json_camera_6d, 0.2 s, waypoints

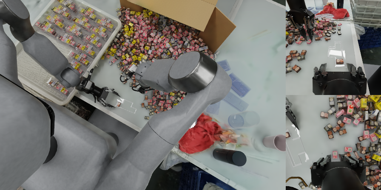R 13 -25 1022, 0 24 97, 61 -77 19, 25. L -149 40 1017, 71 43 55, -38 90 -21, 66. Camera 1007, 0 -24 -97
{"right": {"position": [0.013, -0.025, 1.022], "rotation": [-0.790, -0.596, 0.142, 0.613, -0.768, 0.188], "gripper": 0.025}, "left": {"position": [-0.149, 0.040, 1.017], "rotation": [0.588, 0.058, -0.807, -0.379, 0.901, -0.211], "gripper": 0.066}}

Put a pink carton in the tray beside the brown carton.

{"right": {"position": [0.013, -0.024, 1.026], "rotation": [-0.791, -0.595, 0.143, 0.611, -0.769, 0.187], "gripper": 0.027}, "left": {"position": [-0.149, 0.040, 1.017], "rotation": [0.588, 0.057, -0.807, -0.377, 0.902, -0.211], "gripper": 0.061}}
